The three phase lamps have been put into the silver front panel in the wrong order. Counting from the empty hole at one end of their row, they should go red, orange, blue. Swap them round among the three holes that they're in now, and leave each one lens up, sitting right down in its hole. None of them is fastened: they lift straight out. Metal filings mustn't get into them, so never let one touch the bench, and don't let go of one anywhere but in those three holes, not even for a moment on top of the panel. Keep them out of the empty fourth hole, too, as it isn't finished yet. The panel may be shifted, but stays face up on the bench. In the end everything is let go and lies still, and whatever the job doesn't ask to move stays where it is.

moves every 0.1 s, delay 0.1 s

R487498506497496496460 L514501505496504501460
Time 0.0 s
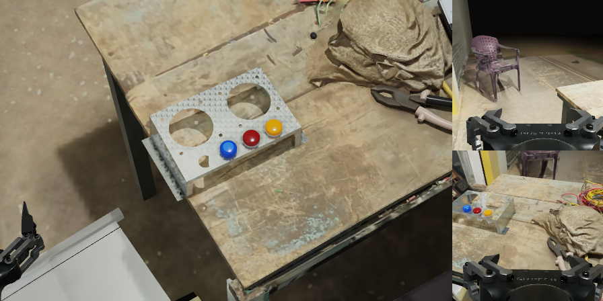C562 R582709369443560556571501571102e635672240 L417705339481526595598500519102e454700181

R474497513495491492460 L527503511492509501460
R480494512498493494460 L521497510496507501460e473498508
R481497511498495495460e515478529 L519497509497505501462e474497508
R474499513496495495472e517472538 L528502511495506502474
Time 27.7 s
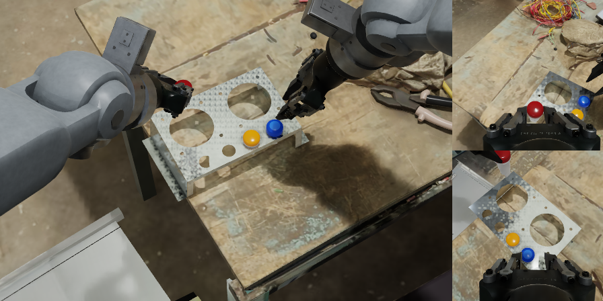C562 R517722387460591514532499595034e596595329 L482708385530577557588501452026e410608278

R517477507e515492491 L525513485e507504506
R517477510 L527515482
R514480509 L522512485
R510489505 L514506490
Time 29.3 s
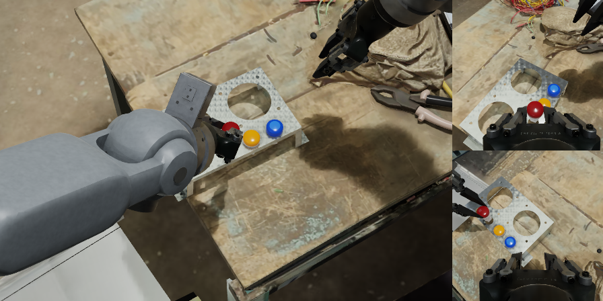C562 R529706393460591514532499595034e602587323 L498721376531577556588500452026e415617282

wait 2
L499505499
L498509498
L498513497
L499513499
L500515499e499517499
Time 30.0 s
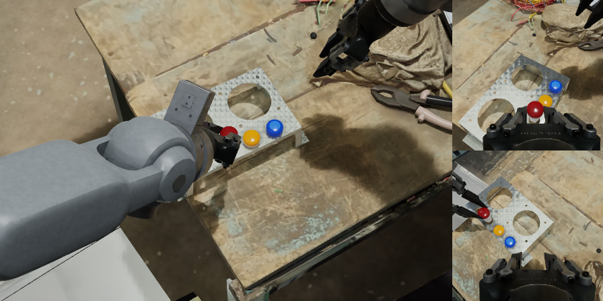C562 R529706394460591514532499595034e602587323 L498724376531577556588500452026e415620282

L500516499e499519498
L500512499
L500508501
L501507501
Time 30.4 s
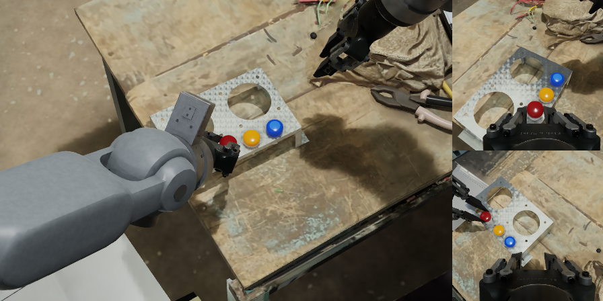C562 R529706394460591514532499595034e602587323 L497730375530577556588500452026e415625281

L501508500
L500508500e498512498
L500505500e497511497
L500506499
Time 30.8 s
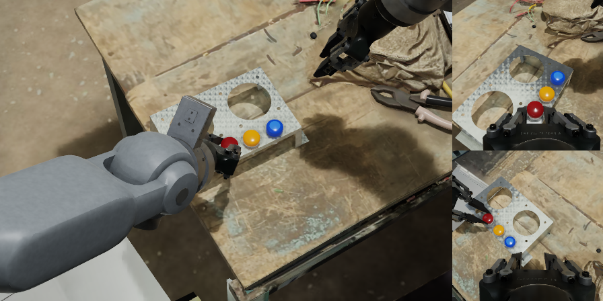C562 R529706394460591514532499595034e602587323 L498733375531577556587501451026e416628281

L499505501
L500505500
L500503499
hold
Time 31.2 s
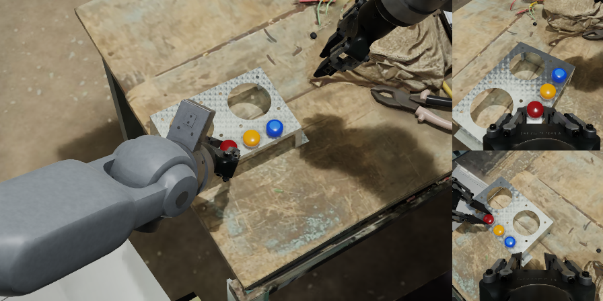C562 R529705394460591514532499595034e602587323 L498735376531577556588500452026e416630281

hold
hold
L501501499500500499514
L500501500500500500511
L500501499500500500508
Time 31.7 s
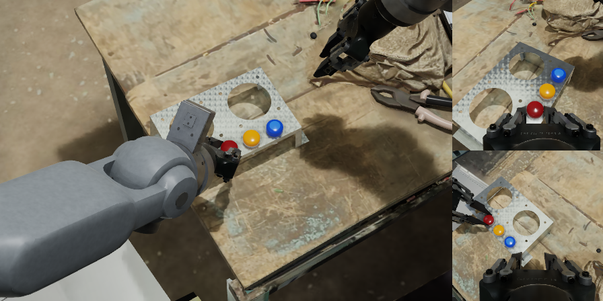C562 R529705394460591514532499595034e602587323 L498735376531576557588500452031e415630281

L500500500
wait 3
L500489499
L500478499
L497467495
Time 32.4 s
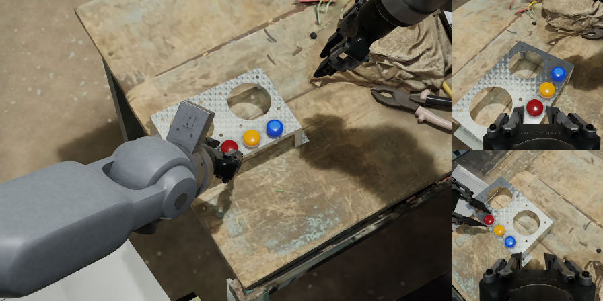C562 R529706394460591514532499595034e602587323 L497733375531577556588500452036e414629280

L494464489
L489465478
L488465471
L488471470
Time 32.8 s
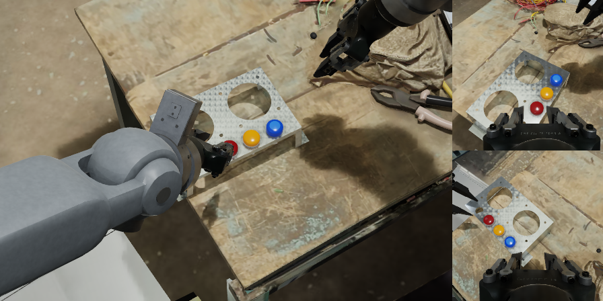C562 R529706394460591514532499595034e602587323 L493720370530577557588500453036e407621275

L491476473
L497486484
L501494494
L502498499
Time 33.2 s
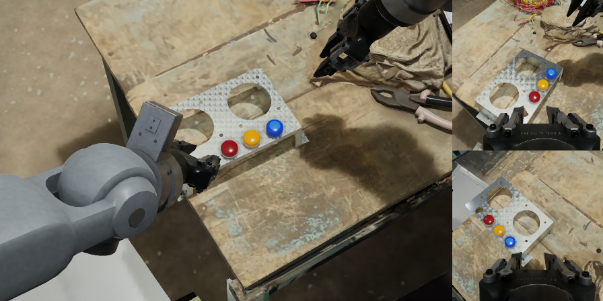C562 R529706394460591514532499595034e602587323 L490713361531576557588500452036e400616269

L501498500
L501498500
L501498500
L501498500
L501498500
L501498500
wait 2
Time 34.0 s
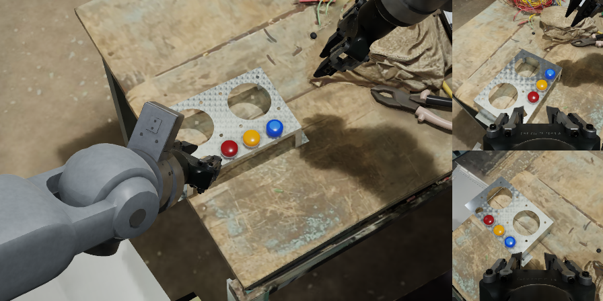C562 R529706394460591514532499595034e602587323 L490713361531576557588500452036e400616269

hold
hold
hold
hold
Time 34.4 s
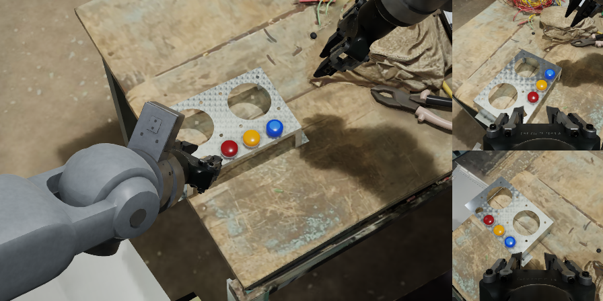C562 R529706394460591514532499595034e602587323 L490713361531576557588500452036e400616269

hold
hold
hold
hold
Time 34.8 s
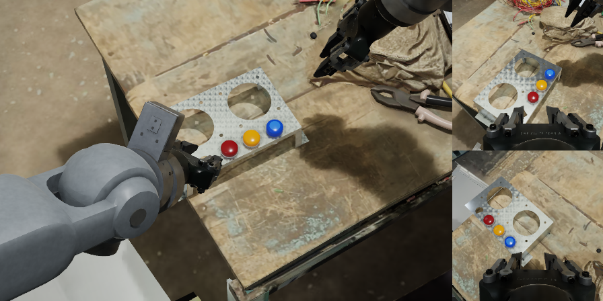C562 R529706394460591514532499595034e602587323 L490713361531576557588500452036e400616269

hold
hold
hold
hold
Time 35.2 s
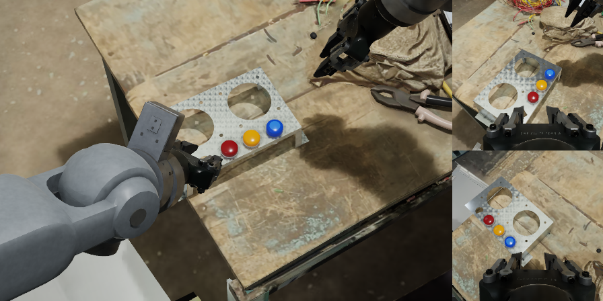C562 R529706394460591514532499595034e602587323 L490713361531576557588500452036e400616269

done
